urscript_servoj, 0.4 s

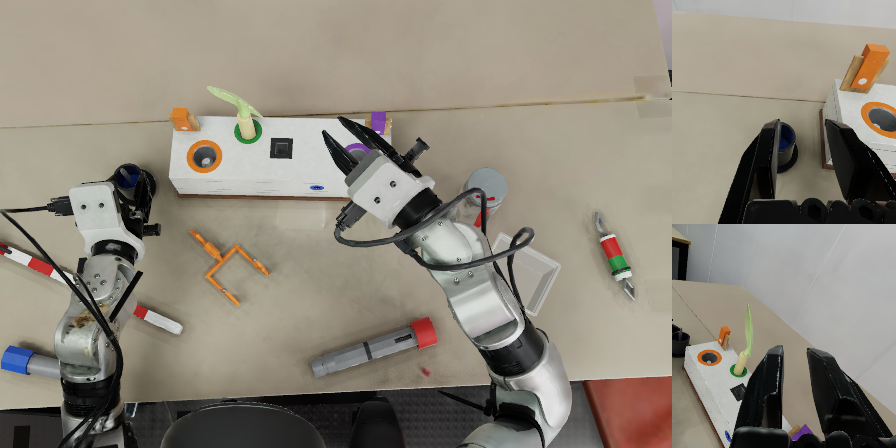R joints -44 -44 7 -24 33 40 18, 375 -52 276, 75 66 -5, 63 -68 39, 17. L joints -20 23 12 -21 -33 54 13, 382 215 104, 93 5 -35, 9 -99 8, 34. Camera 79 -54 924, 29 0 -96, 1 -100 0
servoj([-0.7723, -0.7616, 0.1278, -0.4215, 0.5794, 0.6898, 0.3189]) # right
rq_move(204) # right
servoj([-0.3532, 0.4024, 0.2064, -0.3616, -0.5838, 0.9386, 0.2314]) # left
rq_move(155) # left

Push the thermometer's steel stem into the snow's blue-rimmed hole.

servoj([-0.7656, -0.7625, 0.1224, -0.4177, 0.5833, 0.6873, 0.3250]) # right
rq_move(202) # right
servoj([-0.3185, 0.3060, 0.1296, -0.3481, -0.4624, 0.8550, 0.3816]) # left
